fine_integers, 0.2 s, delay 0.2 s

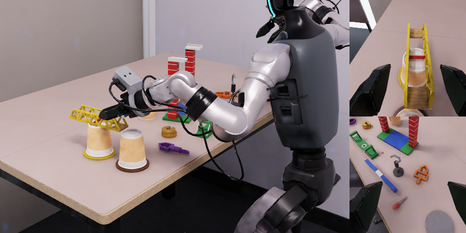R 229 -294 207, 48 65 -59, 80 -60 -1, 82. L 306 359 129, 89 9 -44, 11 -99 2, 63. Camera -489 1169 564, 55 -75 -37, -80 -60 1
22925,-29362,20749,-22216,-11063,-11231,8180,30566,35932,12880,-26284,-1623,-16314,6309

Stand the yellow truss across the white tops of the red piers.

22922,-29361,20748,-22222,-11041,-11235,8180,30626,35537,12777,-26295,-1480,-16274,6238
